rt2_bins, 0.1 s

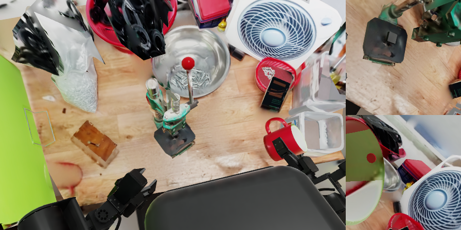R 202 -308 228, 95 16 -27, -8 -70 -71, 90. L 175 117 230, 36 -52 -77, -82 -57 0, 39. Camera 164 40 950, 25 -5 -97, -21 -98 0

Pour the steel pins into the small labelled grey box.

0 129 112 131 134 135 115 93 128 128 128 128 128 128 160
